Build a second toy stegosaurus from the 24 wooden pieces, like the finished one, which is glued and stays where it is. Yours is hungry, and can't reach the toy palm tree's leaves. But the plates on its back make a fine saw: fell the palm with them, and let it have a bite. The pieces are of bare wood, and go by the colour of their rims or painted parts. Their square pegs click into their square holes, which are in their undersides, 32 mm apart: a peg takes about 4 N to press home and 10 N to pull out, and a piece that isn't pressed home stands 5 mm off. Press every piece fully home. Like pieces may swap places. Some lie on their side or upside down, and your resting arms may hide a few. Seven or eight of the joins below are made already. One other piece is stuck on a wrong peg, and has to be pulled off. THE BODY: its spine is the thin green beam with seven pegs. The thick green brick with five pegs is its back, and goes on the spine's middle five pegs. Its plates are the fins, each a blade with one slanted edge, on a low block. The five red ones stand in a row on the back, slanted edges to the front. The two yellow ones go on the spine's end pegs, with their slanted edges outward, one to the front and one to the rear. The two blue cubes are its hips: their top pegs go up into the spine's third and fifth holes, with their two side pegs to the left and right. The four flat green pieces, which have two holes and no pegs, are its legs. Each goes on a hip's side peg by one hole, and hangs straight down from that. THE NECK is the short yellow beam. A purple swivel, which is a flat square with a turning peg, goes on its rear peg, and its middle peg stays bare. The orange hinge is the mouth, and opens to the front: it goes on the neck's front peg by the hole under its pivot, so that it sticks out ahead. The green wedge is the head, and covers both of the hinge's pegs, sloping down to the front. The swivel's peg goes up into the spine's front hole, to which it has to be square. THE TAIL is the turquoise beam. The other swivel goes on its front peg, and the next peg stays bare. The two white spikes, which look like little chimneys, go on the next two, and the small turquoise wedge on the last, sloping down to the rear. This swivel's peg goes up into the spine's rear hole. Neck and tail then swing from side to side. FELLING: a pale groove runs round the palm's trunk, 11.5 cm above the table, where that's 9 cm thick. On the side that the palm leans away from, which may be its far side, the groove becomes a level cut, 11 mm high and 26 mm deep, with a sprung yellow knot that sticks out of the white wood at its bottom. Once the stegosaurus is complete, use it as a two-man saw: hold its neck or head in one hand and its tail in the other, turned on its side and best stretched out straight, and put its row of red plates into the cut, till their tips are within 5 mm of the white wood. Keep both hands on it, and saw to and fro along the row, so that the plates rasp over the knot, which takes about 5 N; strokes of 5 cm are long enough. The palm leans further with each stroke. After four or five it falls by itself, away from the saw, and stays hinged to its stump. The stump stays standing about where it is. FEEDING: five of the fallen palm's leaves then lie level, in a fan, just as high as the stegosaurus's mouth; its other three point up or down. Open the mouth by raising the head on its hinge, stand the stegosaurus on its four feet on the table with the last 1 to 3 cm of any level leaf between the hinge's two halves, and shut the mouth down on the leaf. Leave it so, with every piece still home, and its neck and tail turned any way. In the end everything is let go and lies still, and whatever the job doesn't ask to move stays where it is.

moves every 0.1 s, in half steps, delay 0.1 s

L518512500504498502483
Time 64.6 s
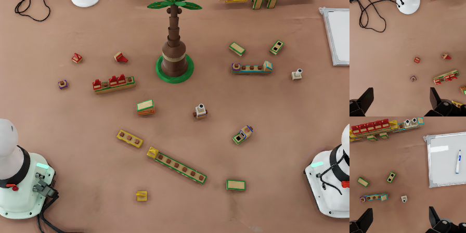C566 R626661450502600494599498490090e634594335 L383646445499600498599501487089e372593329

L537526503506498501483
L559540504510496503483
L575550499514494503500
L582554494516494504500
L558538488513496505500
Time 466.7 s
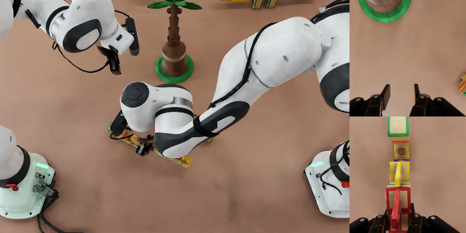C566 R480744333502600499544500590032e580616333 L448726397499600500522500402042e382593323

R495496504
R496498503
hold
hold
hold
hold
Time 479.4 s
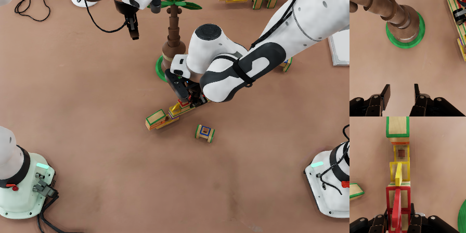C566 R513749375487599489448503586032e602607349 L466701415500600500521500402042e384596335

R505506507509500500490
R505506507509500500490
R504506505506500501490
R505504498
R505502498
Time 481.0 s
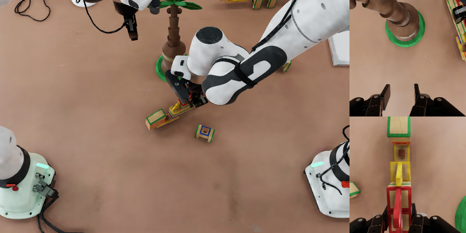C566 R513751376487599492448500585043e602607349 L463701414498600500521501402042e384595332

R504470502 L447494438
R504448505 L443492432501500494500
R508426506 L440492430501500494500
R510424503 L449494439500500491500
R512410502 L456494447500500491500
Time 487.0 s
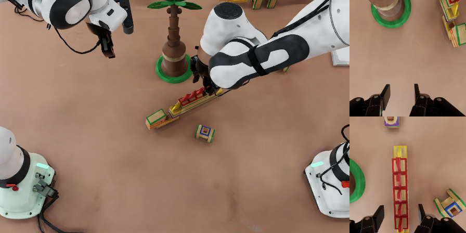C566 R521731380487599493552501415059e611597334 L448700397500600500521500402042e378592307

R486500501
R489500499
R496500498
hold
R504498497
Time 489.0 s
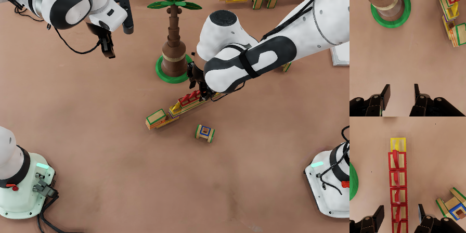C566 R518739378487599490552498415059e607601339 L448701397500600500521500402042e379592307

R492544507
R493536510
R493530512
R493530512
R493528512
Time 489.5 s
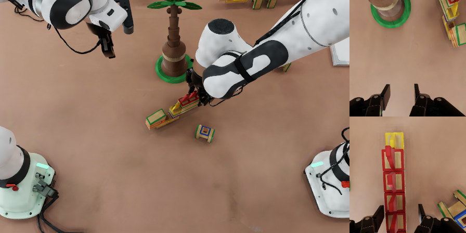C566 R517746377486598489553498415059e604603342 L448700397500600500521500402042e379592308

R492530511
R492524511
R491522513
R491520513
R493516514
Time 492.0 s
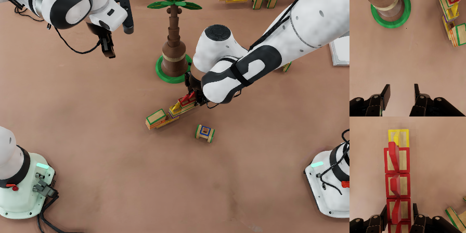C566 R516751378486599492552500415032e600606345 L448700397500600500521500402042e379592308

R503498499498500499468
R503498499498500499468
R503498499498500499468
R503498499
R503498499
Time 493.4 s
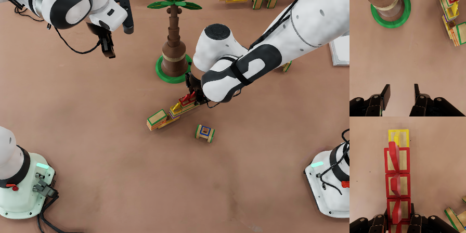C566 R517751378487599491552499415032e601605344 L448700397500600500521500402042e379592308

R502422505506500494490
R511416531512502486490
R521420554517502477490
R524440562519504476490
R525466572517502482490
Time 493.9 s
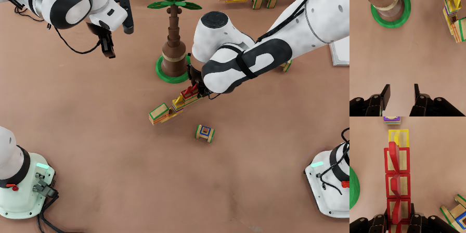C566 R520738384497600495552497414032e605602341 L448700397500600500521500402042e379592308

R522488570512502490490
R521502568507500495490
R517506561506500497490
R507506547504496497490
R499516536504496497490
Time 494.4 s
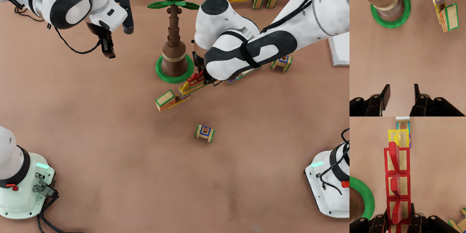C566 R525736393500600498549498413032e606601340 L448700397500600500521500402042e379592308

R494524528504494497490
R492532528504494497490
R490536527503494499490
R490536528504496500490
R487532529504496500490
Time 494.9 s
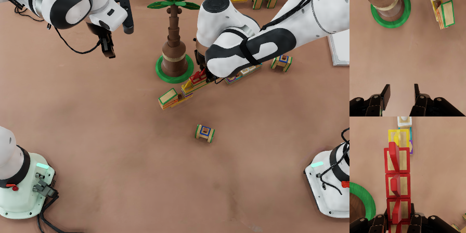C566 R528739395502600497549497413032e606602342 L448700397500600500521500402042e379592308

R485532528506496501490
R482532525505494503490
R482528522505494503490
R483524520505494503490
R483518520506496501490
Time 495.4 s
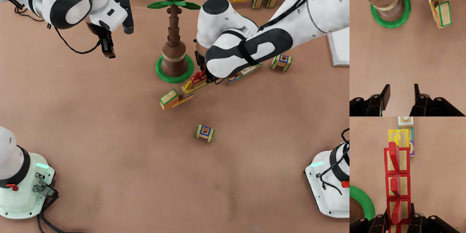C566 R528741396502600497549496413032e604603343 L448700397500600500521500402042e379592308

R483516520506496501490
R483514520506496501490
R483516520506496501490
R484516517
R488512510
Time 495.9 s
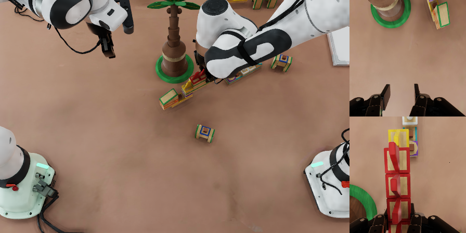C566 R527742398502600499551498414032e604604344 L448700397500600500521500402042e379592308

R492508503
R494500499
R497496496
R501494498
R504494497
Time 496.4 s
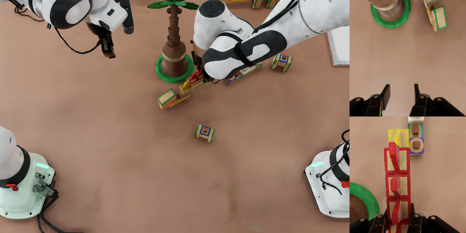C566 R525744399502600500551499414032e602606346 L448700397500600500521500402042e379592308

R505496498
R505496498
R505496498
R505496498
R505496498
R504496497
R512490486499504502490
R517484477499506502490
R520480470498508504490
R520478466498508504490
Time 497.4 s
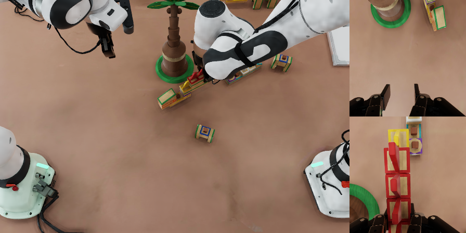C566 R526743398502600500550499413032e602605345 L448700397500600500521500402042e379592308

R516482470498506504490
R511492470497506505490
R507500470497506505490
R504504475495504504490
R500506478495504504490
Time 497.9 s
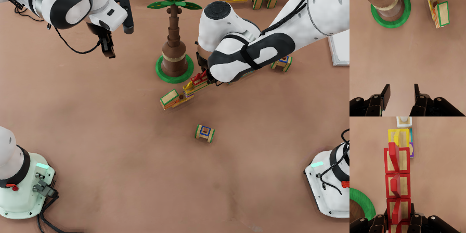C566 R529742396502600501547500412032e605603342 L448700397500600500521500402042e379592308

R499508481495502504490
R495508484497502505490
R495508484497502505490
R494508486495502504490
R494508486495502504490
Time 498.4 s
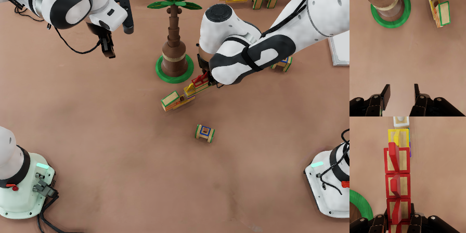C566 R530743395502600501547500412032e605603342 L448700397500600500521500402042e379592308

R493506487495502504490
R493506487495502504490
R493506487495502504490
R493506487495502504490
R492506489
R495504493
R496504498
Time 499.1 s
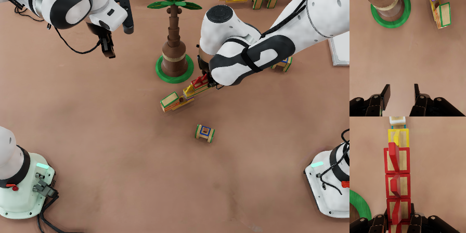C566 R529744393501600499546499411032e605603342 L448700397500600500521500402042e379592308

hold
hold
R501502503
R501502503
R501502503
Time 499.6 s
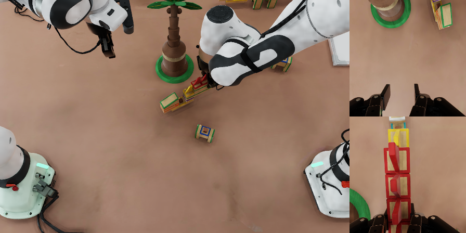C566 R529744393500600499547499411032e605603342 L448700397500600500521500402042e379592308

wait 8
R496500503
R495502502499502502490
R495502502
R496502503
hold
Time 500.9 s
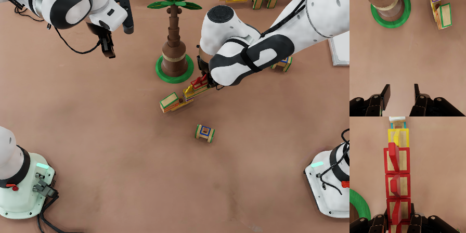C566 R529744393499600498546499411032e605603343 L448700397500600500521500402042e379592308

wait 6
R499500502
R499502502
hold
R500504500
hold
R500504500
hold
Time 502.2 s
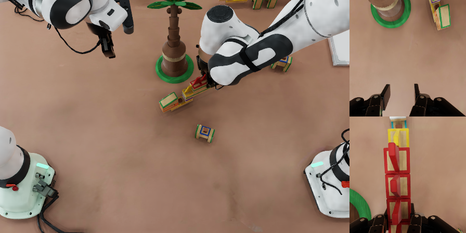C566 R528745393499600498546499411032e604604343 L448700397500600500521500402042e379592308

R499504502
hold
R499504502
R500506500
R502508501
R502508501
R503510499
R504510500
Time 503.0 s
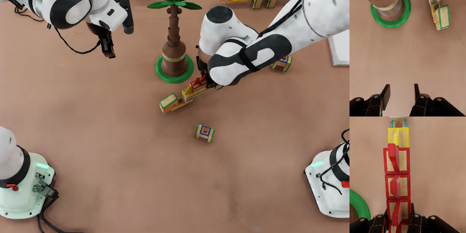C566 R528746393499600498546498411032e604604344 L448700397500600500521500402042e379592308

R504510500
R504508500
R504506500
R504506500
R504506500
R504506500
R504506500
R504506500
R504506500
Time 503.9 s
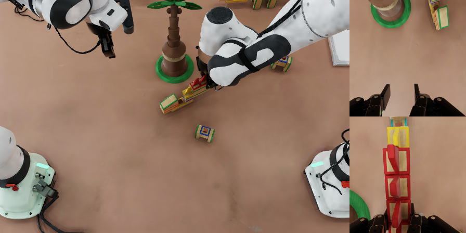C566 R528747394499600498546498411032e603604344 L448700397500600500521500402042e379592308

R505504498
R504500497
R504500497
R504500497
R504500497
R504500497
R504498497
R504498497
R504498497
R504498497
R505508496499500502490
R506518494497500505490
R507526490495500504490
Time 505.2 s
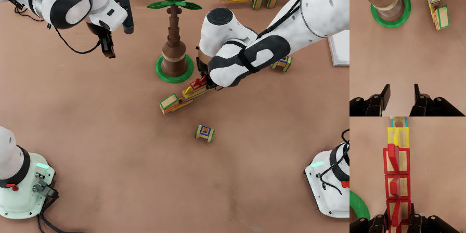C566 R528747394498600498546499411032e603605345 L448700397500600500521500402042e379592308

R508532489494500503490
R507534488492500503490
R507540486493500501490
R507540486493500501490
R507540486493500501490
R507534488493500501490
R506530489493500501490
R505524491495500502490
R504518493
R503516495
R502514496
R502514496
R502514496
R502514496
R502514496
R502514496
R502514496
R502514496
R502514496
R502514496
R502514496
R502514496
R502514496
R502514496
R502506496
R502500496
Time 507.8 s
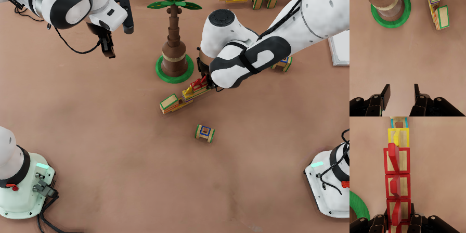C566 R528748394497600498546500411032e603605345 L448700397500600500521500402042e379592308

R502486496
R502472496
R511440506497496501490
R520408513497490501490
R540400532499484502490
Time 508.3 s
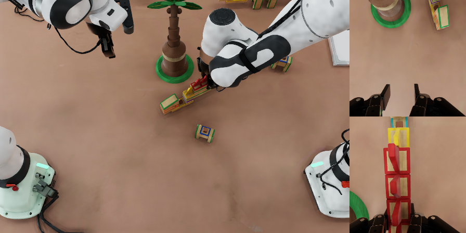C566 R530747394498600497549498413032e605604344 L448700397500600500521500402042e379592308

R552396548501480503490
R563404556501478503490
R551424540502484501490
R554436540502484501490
R556444539501482503490
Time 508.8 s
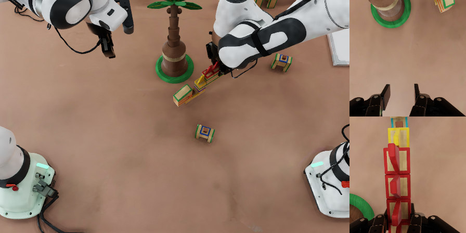C566 R539738403498600497559499419032e611600342 L448700397500600500521500402042e379592308

R567446544501478503490
R556448539501484503490
R563446540501484503490
R565446539501482503490
R573446541501478503490
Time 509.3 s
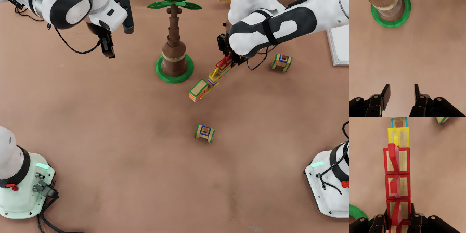C566 R551736411499600497569498428032e615599342 L448700397500600500521500402042e379592308

R559448534502484501490
R562448533502484501490
R565450532501482503490
R574450535501478503490
R562452528503484504490
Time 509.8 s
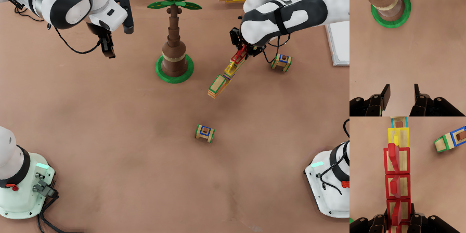C566 R564735418500600496579498438032e619598342 L448700397500600500521500402042e379592308

R567454527503484504490
R570454526503482504490
R578454528503478504490
R563454522503484504490
R567456519501484503490
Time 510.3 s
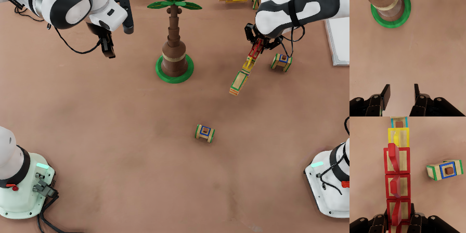C566 R578734423500600497586498450032e622597342 L448700397500600500521500402042e379592308

R568460518501482503490
R570460517501480503490
R566460517503482504490
R556466514503486504490
R542470511503490504490
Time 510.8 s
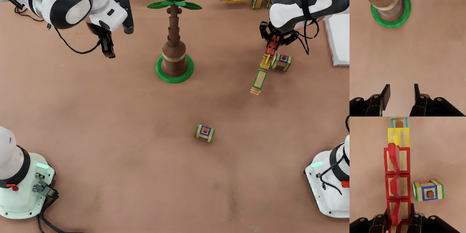C566 R593735427501600496593498462032e625597342 L448700397500600500521500402042e379592308

R530474507503492504490
R522474509505494503490
R517474511505494503490
R513474514505496503490
R512472515505496503490
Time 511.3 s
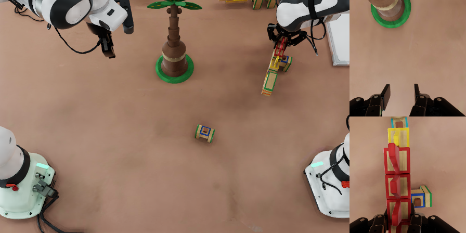C566 R598737426501600495594497467032e627597342 L448700397500600500521500402042e379592308

R508476515505498503490
R502482517505500503490
R499484515505502503490
R496482516505502503490
R497480519505502503490
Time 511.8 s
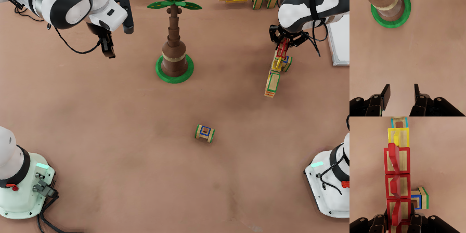C566 R600738426501600495595497469032e627597342 L448700397500600500521500402042e379592308

R496478520505502503490
R496476520505502503490
R496476520505502503490
R496476520505502503490
R495478518
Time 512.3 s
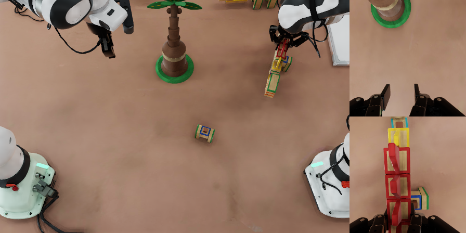C566 R600738427501600496595498469032e627597342 L448700397500600500521500402042e379592308

R495478513
R495482509
R497486501
R498492495
R499496493
